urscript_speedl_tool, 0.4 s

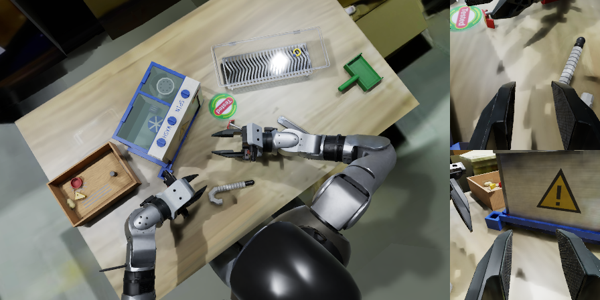R -21 757 136, -100 6 -1, 0 6 100, 35. L -59 769 45, 66 54 53, 62 2 -79, 29. Camera 835, 0 99 16, 100 0 0

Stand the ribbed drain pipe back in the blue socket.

speedl(in_tool([-0.001, 0.020, -0.001, 0.01, 0.02, -0.05]), a=5) # right
rq_move(143) # right
speedl(in_tool([0.003, 0.038, 0.043, -0.40, -0.02, 0.25]), a=5) # left
rq_move(162) # left
